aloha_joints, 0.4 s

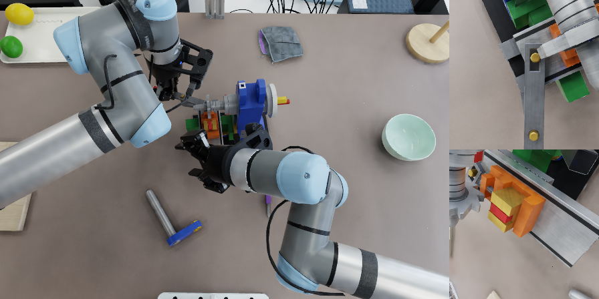R joints 22 -57 90 -35 93 134, 413 61 154, 30 66 -69, -67 -37 -65, 68. L joints -43 -144 -74 -89 -115 52, 599 108 132, 3 5 -100, -94 33 -1, 18. Camera 211 -16 774, 34 -2 -94, 0 -100 1
[-0.753, -2.509, -1.293, -1.559, -2.007, 0.901, 0.20, 0.384, -0.987, 1.567, -0.611, 1.619, 2.335, 0.78]

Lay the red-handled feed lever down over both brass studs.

[-0.744, -2.513, -1.284, -1.558, -1.984, 0.897, 0.01, 0.384, -0.987, 1.567, -0.611, 1.619, 2.335, 0.77]
